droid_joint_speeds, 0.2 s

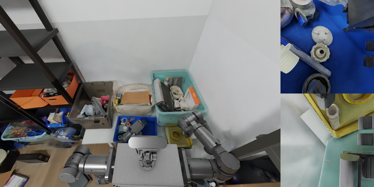R joints -13 111 -111 -123 -24 116 138, 367 -381 155, 20 -41 -89, -93 -38 -3, 58, tips -59 -59 141, -75 -125 141, -51 -144 139, -6 -90 64. L joints -68 -113 -89 85 -93 -45 -35, 409 59 47, 10 -1 -99, 95 -30 10, 94, tips -59 63 141, -80 167 130, -59 195 128, -11 105 32. Camera -111 8 1214, 66 5 -75, 3 -100 -3

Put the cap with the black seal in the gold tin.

[0.00, 0.00, 0.00, 0.00, 0.00, 0.00, 0.00, 0.52, 0.000, 0.000, 0.000, 0.000, 0.000, 0.000, 0.000, 0.000, 0.000, 0.000, 0.000, 0.000, 0.01, -0.12, 0.06, -0.11, 0.00, 0.06, 0.17, 0.26, 0.000, 0.000, 0.000, 0.000, 0.000, 0.000, 0.000, 0.000, 0.000, 0.000, 0.000, 0.000]
